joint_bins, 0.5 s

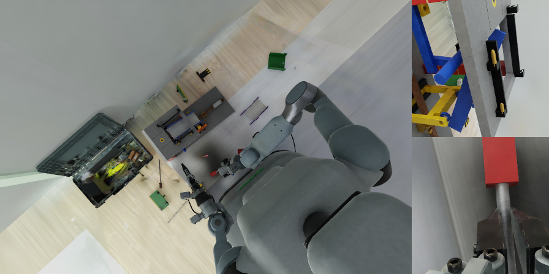R joints -29 65 -84 90 43 -24 18, 153 85 14, 10 50 -86, 98 -19 0, 9. L joints 116 -56 -15 -120 -100 -23 9, 304 195 279, 93 -14 -34, 31 -20 93, 101. Camera 294 68 1283, 4 -4 -100, -68 -74 0

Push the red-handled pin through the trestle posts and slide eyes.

157 112 120 163 131 114 118 0 128 133 127 134 126 137 139 231
